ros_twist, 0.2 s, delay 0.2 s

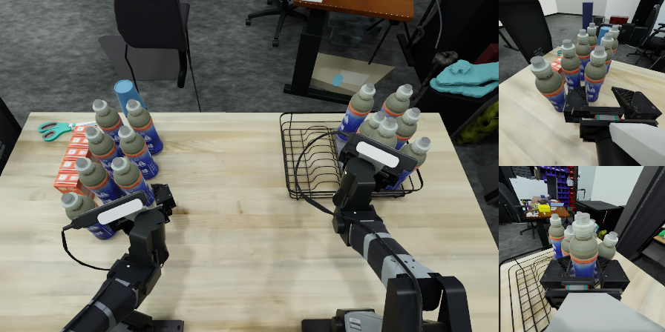R 417 -354 213, 78 -61 -16, -59 -80 12, 63. L 324 273 153, 86 43 -28, 44 -90 -2, 73. Camera -2 -5 848, 50 -2 -86, -1 -100 1

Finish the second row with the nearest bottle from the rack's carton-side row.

right_twist: {linear: {x: -0.006, y: 0.054, z: 0.026}, angular: {x: 0.03, y: 0.05, z: 0.24}}
right_gripper: {position: 0.022}
left_twist: {linear: {x: -0.016, y: -0.044, z: 0.026}, angular: {x: -0.05, y: 0.11, z: -0.23}}
left_gripper: {position: 0.068}
